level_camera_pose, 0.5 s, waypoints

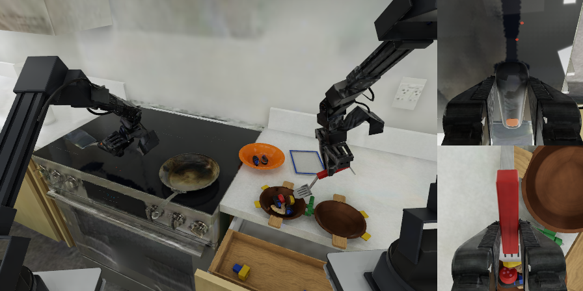R 312 458 575, 24 97 3, 3 3 -100, 16. L -355 516 756, -41 88 23, -48 0 -88, 28. Camera 596, 0 54 84, 100 0 0
R578614394524597503503503400016 L411629439459588523452500412028

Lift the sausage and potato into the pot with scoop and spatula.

R578616393525597502503501400000 L411640439456587523448496415000
